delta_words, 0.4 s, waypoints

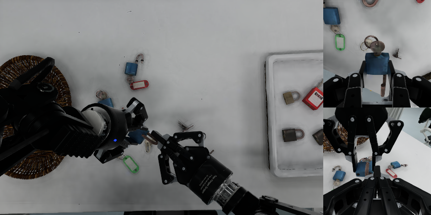R -20 561 7, -72 35 60, 58 -17 80, 0. L -65 585 12, 33 94 -6, 58 -15 80, 35. Camera 703, -2 99 12, 100 2 0

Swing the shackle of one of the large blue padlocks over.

R left 22 down 14 near 31 tipaway 0 L right 0 tipaway 0 close 35
